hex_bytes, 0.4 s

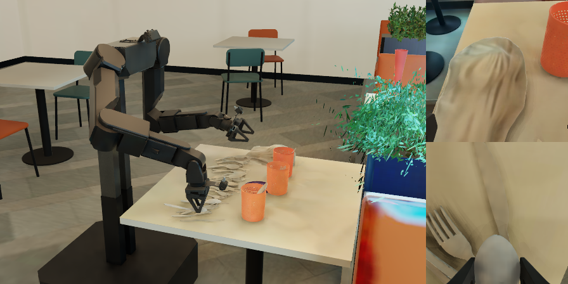R -48 785 1488, 6 100 -2, -19 -1 -98, 33. L 162 716 2045, 88 38 -28, -31 2 -95, 99. Camera 833, 0 34 94, 100 0 0

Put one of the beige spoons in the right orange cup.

8847677CF804848808BC080080080080080080002E
